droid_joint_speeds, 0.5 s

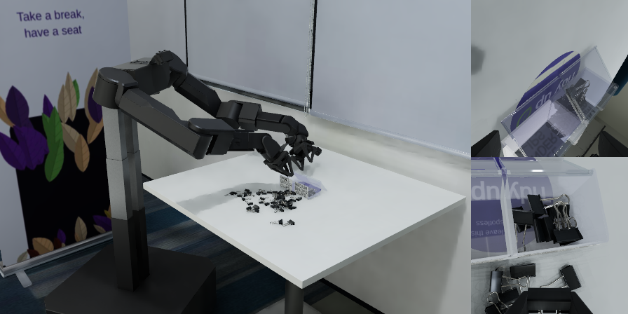R joints -69 10 94 -71 -59 -19 46, 578 54 93, 56 27 -78, 71 -64 29, 23. L joints 45 -29 -29 49 113 35 -58, 598 264 58, 40 -72 -56, 62 -24 75, 60. Camera 987 -1670 802, -32 88 -34, 94 34 0

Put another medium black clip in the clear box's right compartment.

[0.00, -0.11, 0.02, 0.20, 0.02, 0.11, -0.09, 0.80, 0.00, 0.00, 0.00, 0.00, 0.00, 0.00, 0.00, 0.39]
